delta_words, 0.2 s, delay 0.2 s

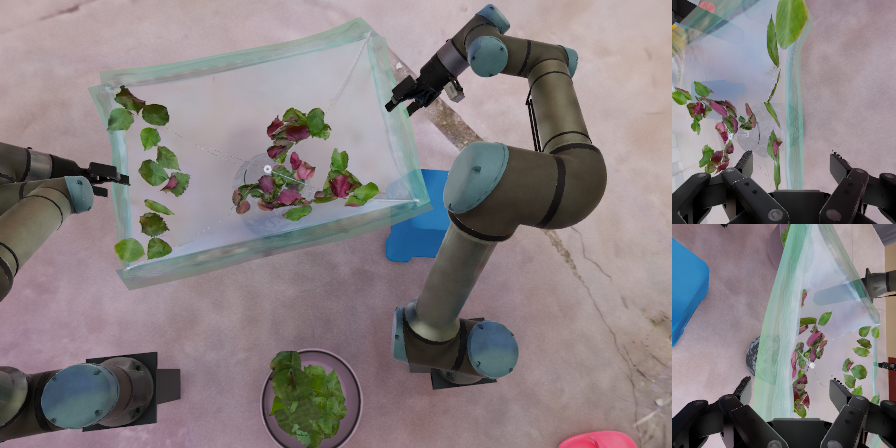R 235 1041 638, -58 74 -33, -69 -67 -29, 87. L -463 1113 436, 62 78 11, -77 62 -13, 88. Camera 1581, 7 95 30, 100 -8 0

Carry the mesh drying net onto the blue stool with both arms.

R left 13 down 17 near 8 tipaway 0 close 9 L right 15 down 19 away 2 tipaway 0 close 9
